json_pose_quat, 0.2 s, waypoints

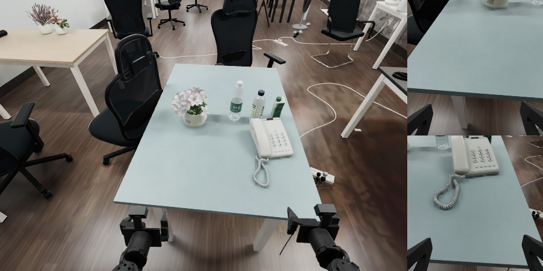R 448 -257 113, 93 -3 -35, -3 -100 0, 90. L 439 232 100, 92 -3 -39, -2 -100 3, 89. Base. Camera 159 61 734, 71 0 -70, 0 -100 0
{"right": {"position": [0.448, -0.257, 0.113], "rotation": [0.010, 0.823, -0.010, 0.568], "gripper": 0.090}, "left": {"position": [0.439, 0.232, 0.100], "rotation": [0.017, 0.834, -0.002, 0.551], "gripper": 0.089}, "base": [0.000, 0.000, 0.000]}

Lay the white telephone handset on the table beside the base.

{"right": {"gripper": 0.089}, "base": [0.004, 0.000, 0.003]}
